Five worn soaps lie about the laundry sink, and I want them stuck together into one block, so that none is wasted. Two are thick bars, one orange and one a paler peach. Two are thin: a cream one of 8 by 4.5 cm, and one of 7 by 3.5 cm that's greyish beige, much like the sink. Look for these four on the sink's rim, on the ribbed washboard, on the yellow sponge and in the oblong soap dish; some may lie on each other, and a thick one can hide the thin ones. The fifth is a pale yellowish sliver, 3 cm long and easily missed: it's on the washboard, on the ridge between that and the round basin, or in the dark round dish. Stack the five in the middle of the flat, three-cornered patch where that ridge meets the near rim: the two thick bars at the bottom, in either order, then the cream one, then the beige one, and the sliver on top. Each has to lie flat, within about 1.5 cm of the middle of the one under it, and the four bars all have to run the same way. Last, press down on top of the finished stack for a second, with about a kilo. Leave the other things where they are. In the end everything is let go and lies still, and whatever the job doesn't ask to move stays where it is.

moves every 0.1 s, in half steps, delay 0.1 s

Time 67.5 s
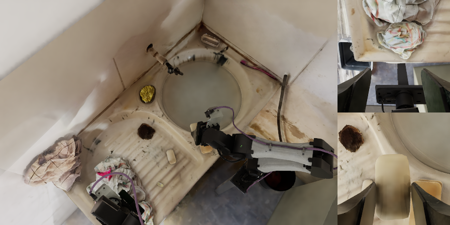C569 R528771336453556568588535532044 L458749254471592527569501572066

R582510467504514507490
R550520490504516486490
R536532507503518473490
R524530521506518466490
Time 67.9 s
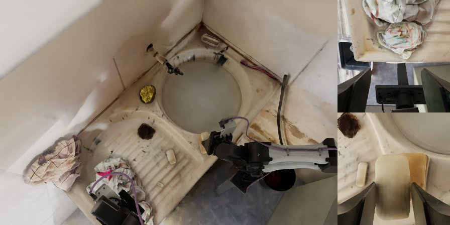C569 R537776328455559568589532531044 L458749254471592527569501572066

R510512522507514473490
R499488519509512488490
R498476520510510497490
R501470518512510505490
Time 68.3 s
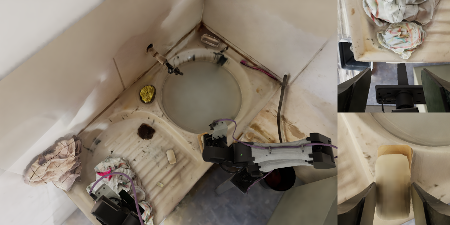C569 R538783328469567568595514529044 L458749254471592527569501572066

R504468519511510507490
R506468518510508510490
R506468518510508510490
R506466515510508510490
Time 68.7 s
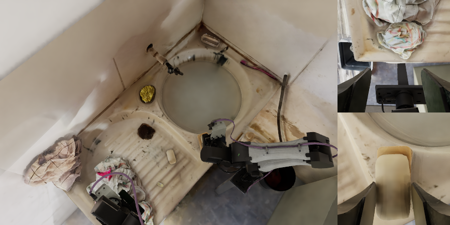C569 R538783329471567569595513528044 L458749254471592527569501572066

R506466515510508510490
R505470513508506509490
R503480510506504506490
R503492505
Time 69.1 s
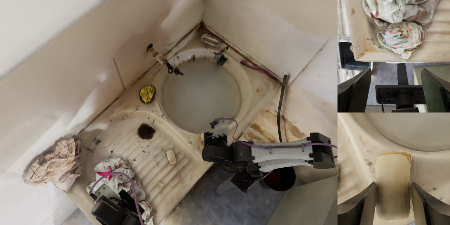C569 R538779330470563572595516527044 L458749254471592527569501572066

hold
hold
hold
hold
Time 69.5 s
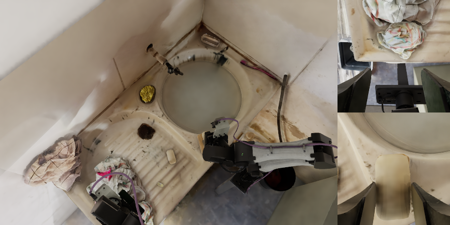C569 R538778331470562573595515526044 L458749254471592527569501572066

R497506499498500497490
R493510500498500492490
R491518501498502485490
R488524503497502479490
R492524502498502480490
R497520502498502485490
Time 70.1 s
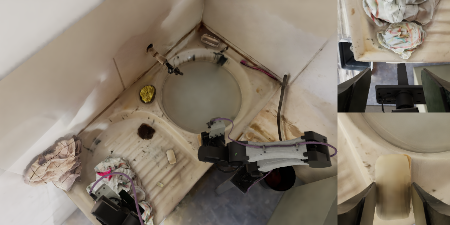C569 R536781331475565572596508526044 L458749254471592527569501572066

R499512503498502492490
R501512502498502492490
R503514501498502492490
R503516501499500491490
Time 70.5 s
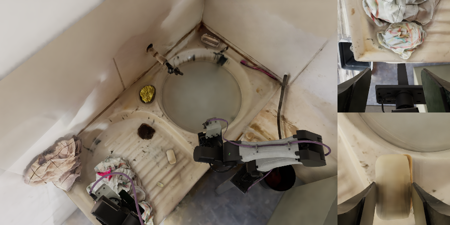C569 R536782331479566572597503526044 L458749254471592527569501572066

R503512501499500494490
R503510501
R503506501
R503506501
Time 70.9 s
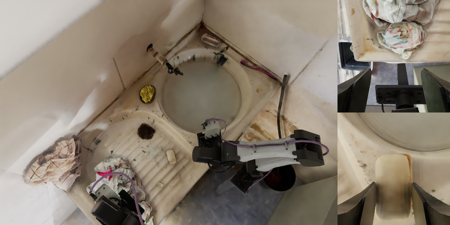C569 R536783331480566572597501525044 L458749254471592527569501572066

R503506501498500497516
R503506501499500498516
R504500500498500501513
R503496498497500506500
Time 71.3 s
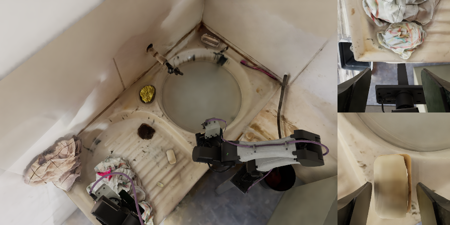C569 R536783331480566572597501525058 L458749254471592527569501572066

R503480498497500515500
R503464498497500527500
R504456495495500535500
R506458490494498538500
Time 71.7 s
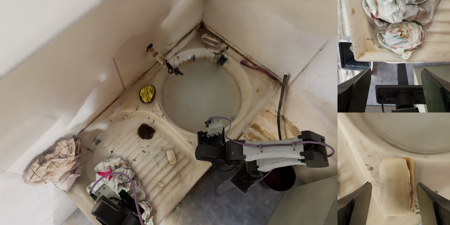C569 R535777332474563573596512524058 L458749254471592527569501572066

R496480477485494527500
R483502466477492516500
R450522457463490496500
R419526452453488486500
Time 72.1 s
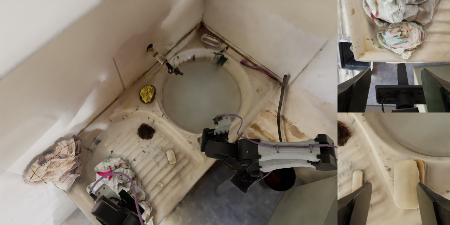C569 R533771330463562569593528524058 L458749254471592527569501572066

R389536451446488478500
R381552446444486475500
R391576447445486469500
R401588448447486468500
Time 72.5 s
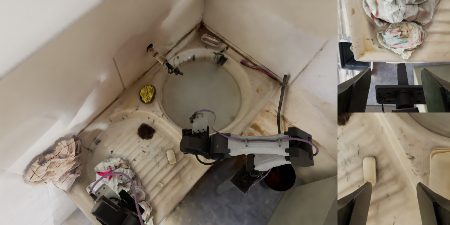C569 R516777326471580553596519523058 L458749254471592527569501572066

R419590455455488470500
R432584458462488471500
R455560466472490479500
R471542473478492485500
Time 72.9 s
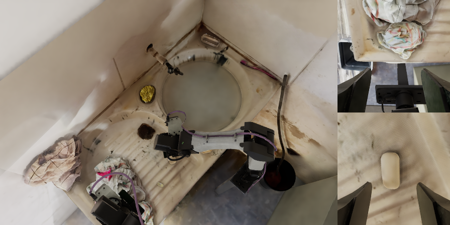C569 R499790322482591537597509524058 L458749254471592527569501572066

R496524477484492488500
R507516480487494489500
R513514483490494490500
R514514485491496492500
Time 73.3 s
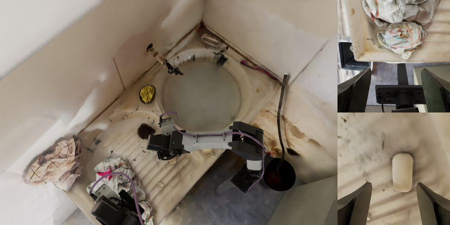C569 R495793321484593533597508524058 L458749254471592527569501572066

R514516485491496492500
R514516485491496492500
R514514488492496493500
R511510491494496494500
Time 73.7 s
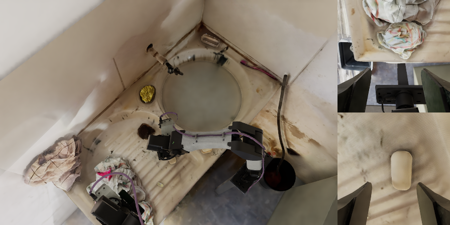C569 R496794320485594531597507525058 L458749254471592527569501572066

R507504496
R505504497
R504502500
R501502502
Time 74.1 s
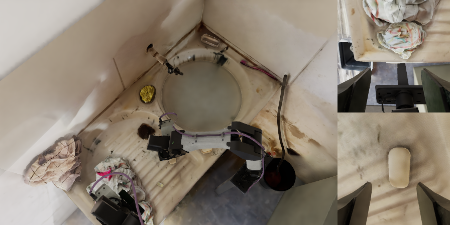C569 R497794319487595529596505527058 L458749254471592527569501572066

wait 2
R503512501498498497500
R505524501496496493500
R507544500496496489500
R505554501495498484500
R500548500496498489500
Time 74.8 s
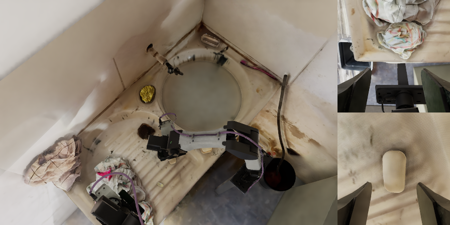C569 R499799319492596527596500528058 L458749254471592527569501572066

R491534501496498493500
R485518502499500498500
R480512502
R487510501
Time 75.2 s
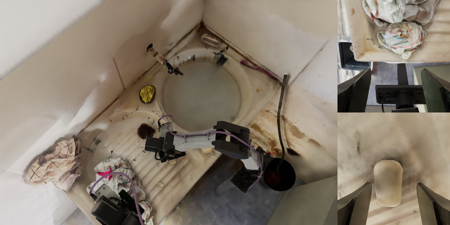C569 R500805320499597525596494528058 L458749254471592527569501572066

R488510500
R488510500
R488510500
R488510500501500502465
R490512499500500500465
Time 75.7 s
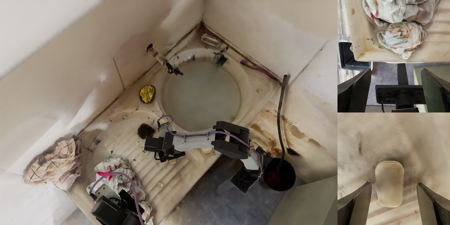C569 R500805320499597525596494529052 L458749254471592527569501572066

R490512499500500500478
R495512499500502500491
R499500498500502504491
R501486497501502506491
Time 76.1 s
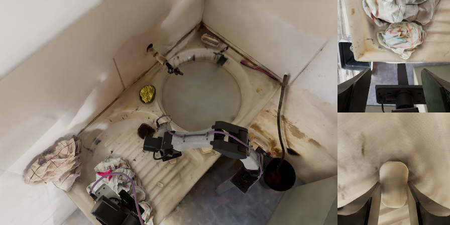C569 R499806320499597525595493529033 L458749254471592527569501572066

R513452499504500514490
R526418501506500519490
R555378508509500525490
R570346517511502528490
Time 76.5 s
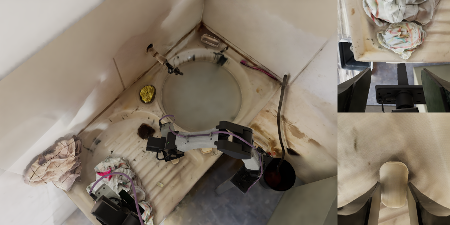C569 R502802319496597526596496529033 L458749254471592527569501572066

R592338528516502528490
R609352534518500524490
R636386535521498520490
R649414534522498518490
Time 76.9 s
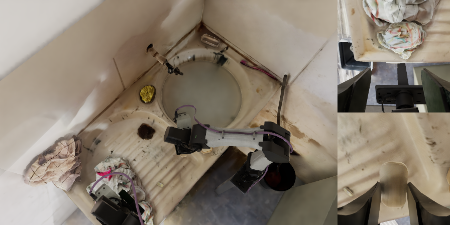C569 R512779323478593531595514527033 L458749254471592527569501572066

R649450534521502513490
R636476532519504510490
R595506529511502496490
R560522523505502485490
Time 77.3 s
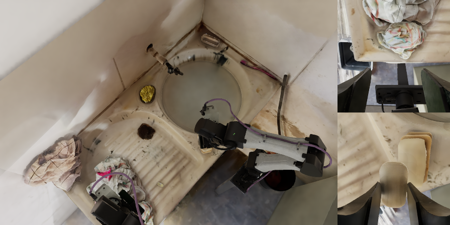C569 R536772328472587540595520523033 L458749254471592527569501572066

R522524515499498482490
R510522510496496481490
R507508508500496488490
R503490505
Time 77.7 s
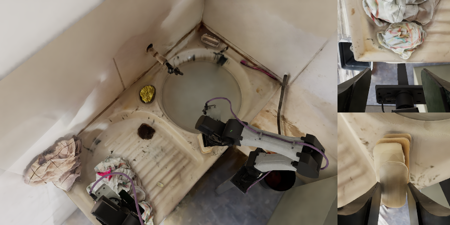C569 R538778330483592536597509523033 L458749254471592527569501572066

R500478504506498506490
R500476504507498508490
R500476504507498508490
R500476504507498508490
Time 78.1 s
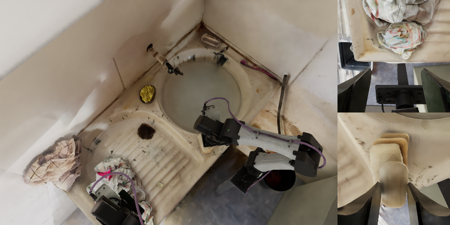C569 R538779330484592536597508523033 L458749254471592527569501572066

R500478504506498506490
R500484504505498504490
R500490504
R502494503
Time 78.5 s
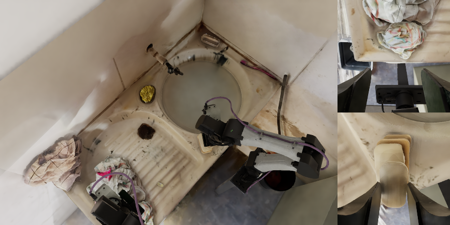C569 R538777330481591537596510525033 L458749254471592527569501572066

R502496503
hold
hold
hold
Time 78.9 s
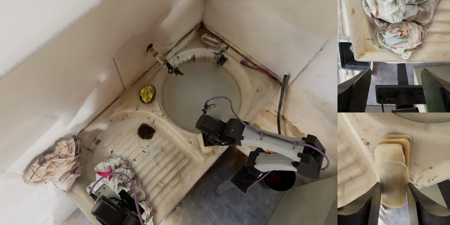C569 R538776331481590538596510525033 L458749254471592527569501572066

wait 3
R497506502498500497490
R492512502496500493490
R489522504494500485490
R486534504491500480490
R492534502492500482490
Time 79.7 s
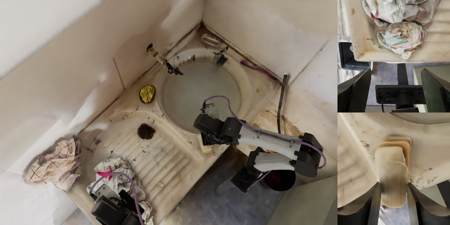C569 R536778332485592536597506524033 L458749254471592527569501572066

R496528500493500488490
R497520499495500491490
R497518499496500493490
R499516498496500493490
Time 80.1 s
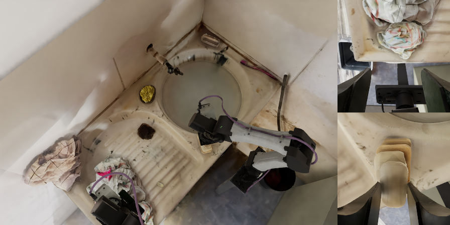C569 R536780332489593534597502524033 L458749254471592527569501572066

R499514498
R499512498
R499512498
R499510498498500497516
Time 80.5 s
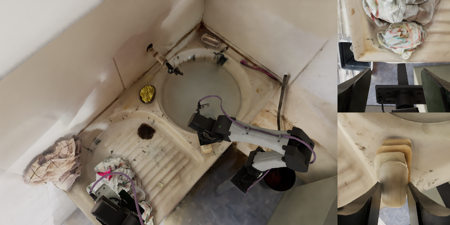C569 R536780332490594534597501524033 L458749254471592527569501572066

R499510498498500497516
R499498498500500504513
R499484498504500511500
R495454499510500526500
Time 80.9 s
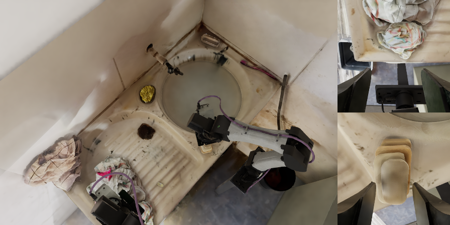C569 R536781332491594534597501524048 L458749254471592527569501572066

R490430499517500541500
R471440482516492539500
R452464465509482532500
R422514436501466513500
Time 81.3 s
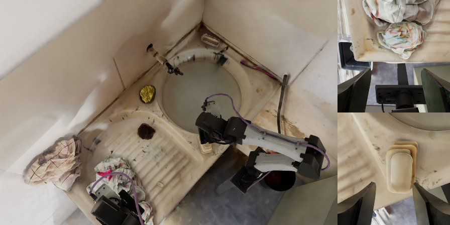C569 R534770331474588541595515527048 L458749254471592527569501572066

R399540420496456505500
R383558406494450497500
R375556403492446498500
R366546399491444501495
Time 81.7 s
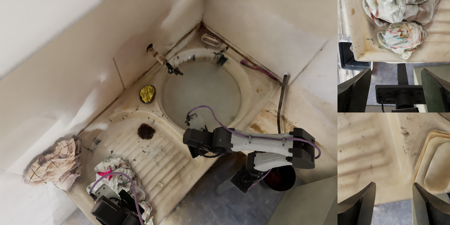C569 R522778319471590532587510549048 L458749254471592527569501572066

R365542398491442501495
R368546394492440498493
R374550393493440495500
R386546402492448498494
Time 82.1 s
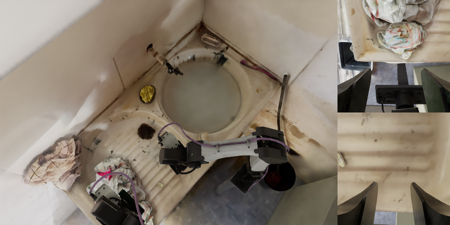C569 R503787305470593522570506571042 L458749254471592527569501572066

R397542409492454498500
R425528430493466500494
R445520444494474501500
R474512462494484501500
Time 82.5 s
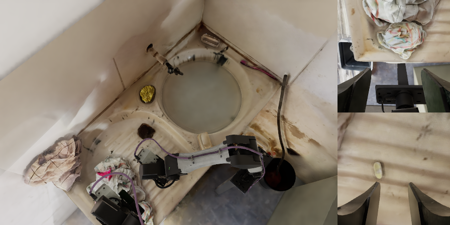C569 R487793294469594515554504584035 L458749254471592527569501572066

R489510472494488501500
R496510477493492500500
R497510479493492500500
R497510479493494500500
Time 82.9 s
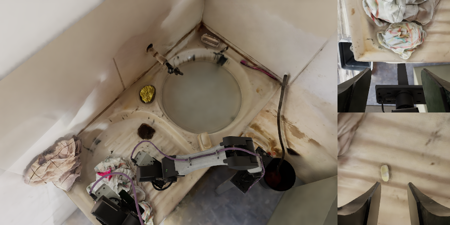C569 R485793292469594514551505586034 L458749254471592527569501572066

R497510479493494500500
R496508481494496501500
R494504485497496502500
R495502491
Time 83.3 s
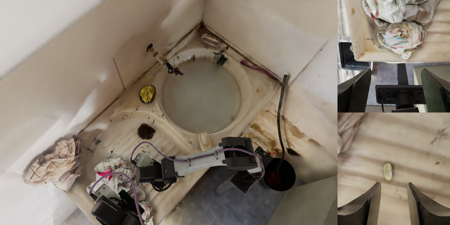C569 R485794291469594511549506587034 L458749254471592527569501572066

R496502498
hold
hold
hold
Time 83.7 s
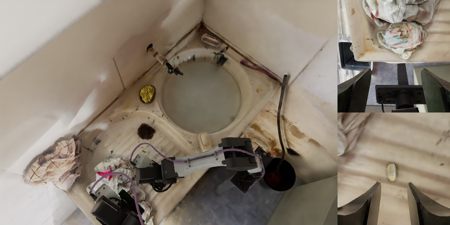C569 R485794290468594510549507587034 L458749254471592527569501572066

hold
R502510496501500497500
R506522490501498495500
R506536487501496490500
R505546485502496487500
R502540492501498490500
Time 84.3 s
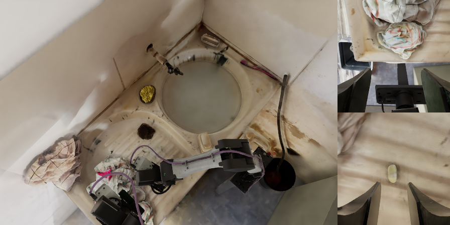C569 R485799288472595510548505588034 L458749254471592527569501572066

R500532496502500492500
R499522498
R496518498500500496500
R499510498
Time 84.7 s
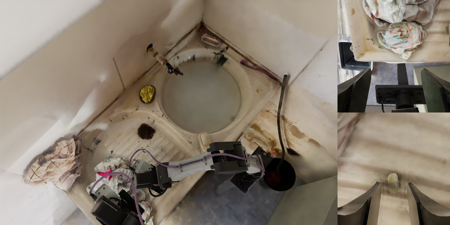C569 R485804288476596511547502588034 L458749254471592527569501572066

R502508499
R507508500
R507508500
R507510500500500496472
